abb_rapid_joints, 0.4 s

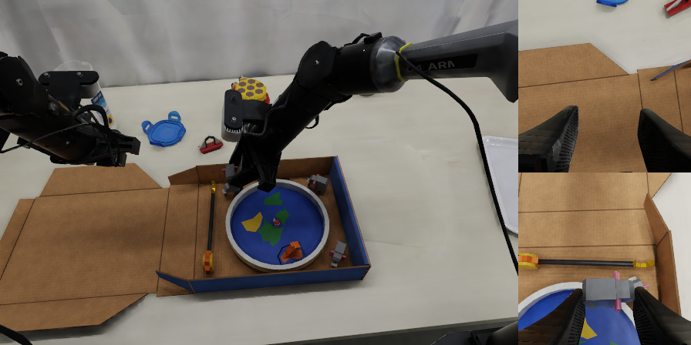R joints 35 113 -76 42 44 -81, 299 50 124, -2 58 -81, 100 -1 -3, 35. L joints -4 82 -47 -6 35 8, 316 259 163, 39 -6 -92, -17 -99 -1, 44. Camera -49 37 548, 63 -4 -78, -9 -100 -2
T_ROB_R: MoveAbsJ [35.1,113.5,-76.1,42.0,43.5,-80.6], vmax, fine, tool0;
T_ROB_R: g_MoveTo 35.1;
T_ROB_L: MoveAbsJ [-4.3,82.1,-47.1,-5.5,35.4,8.3], vmax, fine, tool0;
T_ROB_L: g_MoveTo 44.4;

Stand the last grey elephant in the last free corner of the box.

T_ROB_R: MoveAbsJ [41.8,111.0,-67.9,47.0,41.7,-91.3], vmax, fine, tool0;
T_ROB_R: g_MoveTo 0.0;
T_ROB_L: MoveAbsJ [-4.4,82.2,-47.4,-5.5,35.4,8.2], vmax, fine, tool0;
